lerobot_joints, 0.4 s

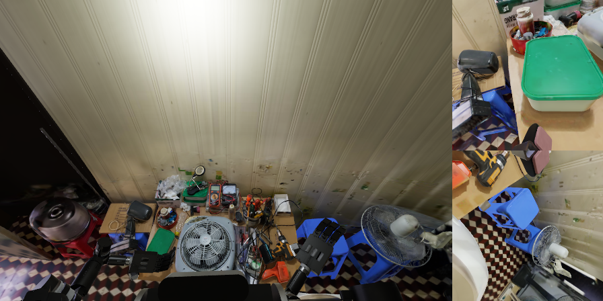R joints 95 -78 -132 -109 -91 86 63, 350 -470 397, 93 2 -37, 1 -100 -2, 117, tips -37 85 167, 68 210 227, 65 238 202, 64 257 170. L joints 47 61 141 33 57 76 163, 428 425 63, -23 -6 -97, -69 72 11, 117, tips -33 -93 161, 52 -216 211, 45 -243 186, 41 -260 153. Camera -48 -41 1521, 69 -2 -73, -4 -100 -1
{"right_j1.pos": 94.7, "right_j2.pos": -78.4, "right_j3.pos": -132.2, "right_j4.pos": -109.4, "right_j5.pos": -90.6, "right_j6.pos": 86.1, "right_j7.pos": 63.5, "right_grip.pos": 100, "right_thumb_x.pos": -36.7, "right_thumb_y.pos": 84.6, "right_thumb_z.pos": 167.0, "right_index_x.pos": 68.3, "right_index_y.pos": 210.3, "right_index_z.pos": 226.8, "right_middle_x.pos": 65.5, "right_middle_y.pos": 238.3, "right_middle_z.pos": 202.3, "right_ring_x.pos": 63.7, "right_ring_y.pos": 257.1, "right_ring_z.pos": 169.7, "left_j1.pos": 47.4, "left_j2.pos": 60.7, "left_j3.pos": 140.9, "left_j4.pos": 33.5, "left_j5.pos": 57.4, "left_j6.pos": 76.3, "left_j7.pos": 162.8, "left_grip.pos": 96, "left_thumb_x.pos": -32.9, "left_thumb_y.pos": -92.9, "left_thumb_z.pos": 161.5, "left_index_x.pos": 52.5, "left_index_y.pos": -216.4, "left_index_z.pos": 210.6, "left_middle_x.pos": 44.8, "left_middle_y.pos": -242.8, "left_middle_z.pos": 185.7, "left_ring_x.pos": 41.2, "left_ring_y.pos": -259.8, "left_ring_z.pos": 152.9}

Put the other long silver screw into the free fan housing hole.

{"right_j1.pos": 94.7, "right_j2.pos": -78.4, "right_j3.pos": -132.2, "right_j4.pos": -109.4, "right_j5.pos": -90.6, "right_j6.pos": 86.1, "right_j7.pos": 63.5, "right_grip.pos": 100, "right_thumb_x.pos": -37.4, "right_thumb_y.pos": 84.5, "right_thumb_z.pos": 166.8, "right_index_x.pos": 67.8, "right_index_y.pos": 210.2, "right_index_z.pos": 226.8, "right_middle_x.pos": 64.9, "right_middle_y.pos": 238.2, "right_middle_z.pos": 202.2, "right_ring_x.pos": 63.5, "right_ring_y.pos": 257.1, "right_ring_z.pos": 169.7, "left_j1.pos": 48.5, "left_j2.pos": 57.9, "left_j3.pos": 141.6, "left_j4.pos": 41.8, "left_j5.pos": 61.1, "left_j6.pos": 74.8, "left_j7.pos": 161.3, "left_grip.pos": 95, "left_thumb_x.pos": -32.2, "left_thumb_y.pos": -93.0, "left_thumb_z.pos": 161.8, "left_index_x.pos": 52.2, "left_index_y.pos": -217.1, "left_index_z.pos": 211.2, "left_middle_x.pos": 45.1, "left_middle_y.pos": -242.6, "left_middle_z.pos": 185.5, "left_ring_x.pos": 40.9, "left_ring_y.pos": -259.6, "left_ring_z.pos": 152.8}
